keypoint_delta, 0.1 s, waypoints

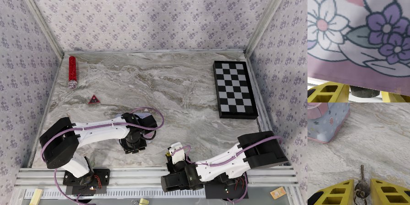R 75 906 269, -28 56 77, 93 -1 35, 16. L -94 908 286, -2 100 -6, 96 4 26, 31. Camera 952, -1 86 51, 100 1 0

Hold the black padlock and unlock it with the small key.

R462498471501487509491489504 L499501501470498489531500506
